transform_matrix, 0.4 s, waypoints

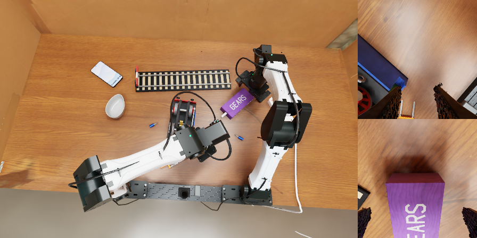R 441 -273 72, 1 -2 -100, -72 -69 0, 93. L 173 -58 163, 19 -25 -95, -80 -60 1, 33. Camera 28 31 901, 31 1 -95, 5 -100 1
right matrix: 0.693 -0.720 0.014 0.441 -0.720 -0.693 -0.022 -0.273 0.025 0.005 -1.000 0.072; gripper: 0.093
left matrix: 0.572 -0.799 0.185 0.173 -0.757 -0.602 -0.254 -0.058 0.315 0.005 -0.949 0.163; gripper: 0.033

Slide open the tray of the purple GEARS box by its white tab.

right matrix: 0.692 -0.721 0.014 0.441 -0.721 -0.692 -0.022 -0.273 0.025 0.005 -1.000 0.072; gripper: 0.094
left matrix: 0.638 -0.742 0.209 0.302 -0.705 -0.671 -0.230 -0.138 0.310 -0.001 -0.951 0.114; gripper: 0.034
